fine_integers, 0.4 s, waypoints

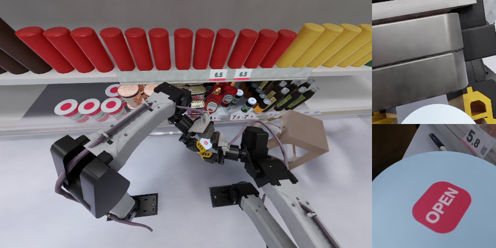R 194 -86 150, 35 87 -36, 93 -38 -2, 44. L 193 -90 203, -56 -71 -43, -79 61 3, 45. Camera 77 11 572, 48 -8 -87, -9 -100 4
19394,-8576,15032,-18053,-11982,-12240,4389,19290,-8986,20260,9236,-18397,5442,4535

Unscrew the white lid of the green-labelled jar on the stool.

19323,-8531,15073,-18008,-11999,-12196,3306,19411,-9070,21131,9176,-18443,5563,3404
